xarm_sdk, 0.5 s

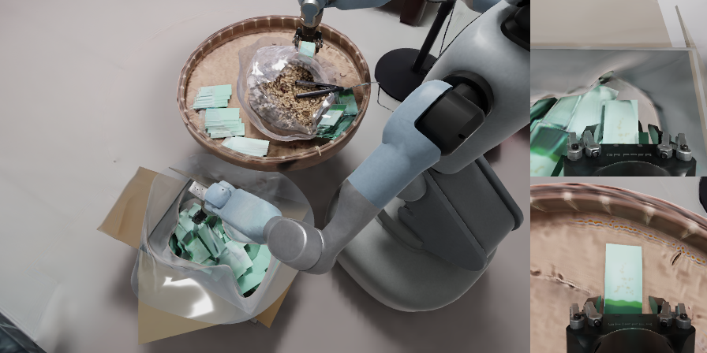R 603 -99 441, 13 -17 -98, -80 -60 0, 67. L 414 584 246, 41 16 -90, 36 -93 0, 68. Camera -78 682 1406, 35 -29 -89, -65 -76 -1
right.set_servo_cartesian([603.1, -98.8, 441.4, -179.8, -12.2, -53.3])
right.set_gripper_position(552)
left.set_servo_cartesian([414.0, 583.6, 246.3, 179.9, -25.8, 21.2])
left.set_gripper_position(556)

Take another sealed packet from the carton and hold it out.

right.set_servo_cartesian([590.6, -104.2, 532.1, -170.2, -12.1, -53.2])
right.set_gripper_position(554)
left.set_servo_cartesian([416.2, 587.6, 239.0, 180.1, -25.9, 21.1])
left.set_gripper_position(358)
